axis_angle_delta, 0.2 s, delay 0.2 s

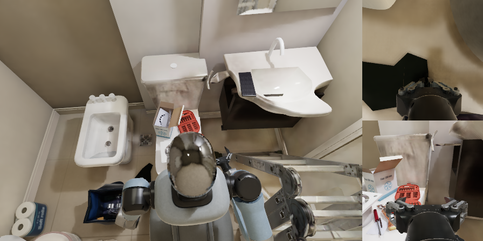R 294 -208 572, 95 15 -27, 15 -99 -1, 104. L 171 315 18, 0 0 -100, -99 -15 0, 9. Camera -127 33 1694, 50 -3 -87, -10 -99 -2

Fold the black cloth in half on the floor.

left position: 0.5 -0.1 2.6; rotation: -0.81 0.28 -0.52 0.1; gripper: 0.0
